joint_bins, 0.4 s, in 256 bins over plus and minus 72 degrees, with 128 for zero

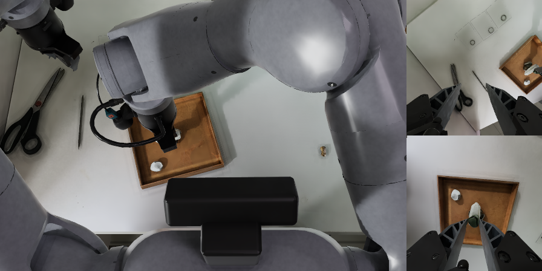R joints -144 108 137 -88 89 38 37, 306 125 53, 1 -4 -100, 94 34 -1, 19. L joints 123 74 -83 -94 -114 37 -39, 410 311 138, 0 0 -100, -55 -84 0, 48. Camera -32 -4 856, 38 7 -92, 1 -100 -7

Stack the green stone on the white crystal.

126 127 130 128 126 130 128 41 128 128 128 128 128 128 128 150
